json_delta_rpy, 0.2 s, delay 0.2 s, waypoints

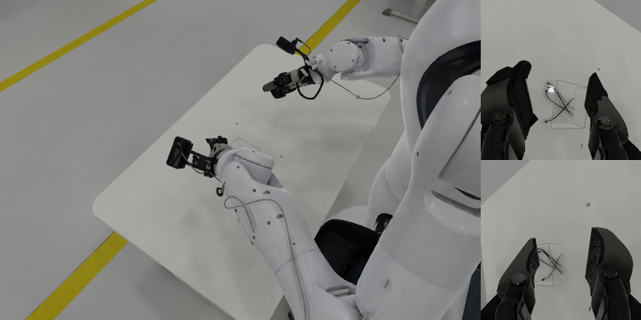R 457 -107 163, 76 34 -56, -13 -77 -63, 44. L 460 200 169, 76 -31 -57, 14 -78 61, 44. Camera 93 562 824, 34 -48 -81, -81 -58 0

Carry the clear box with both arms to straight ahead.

{"right": {"position": {"x": -6.3, "y": 60.8, "z": -18.3}, "rotation": {"roll": -12.2, "pitch": 5.9, "yaw": 8.6}, "grip": 0.27}, "left": {"position": {"x": -7.9, "y": -42.8, "z": -21.5}, "rotation": {"roll": 11.7, "pitch": 5.8, "yaw": -8.8}, "grip": 0.27}}
